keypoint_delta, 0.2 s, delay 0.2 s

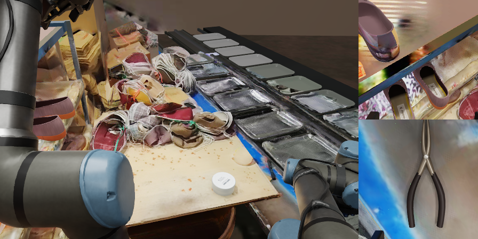R 513 805 616, 1 100 0, -98 1 21, 87. L -322 172 746, -62 70 36, 50 0 86, 88. Camera 910, 0 54 84, 100 0 0

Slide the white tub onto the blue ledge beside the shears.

R475495560507500531494500470 L500500500500500500500500500
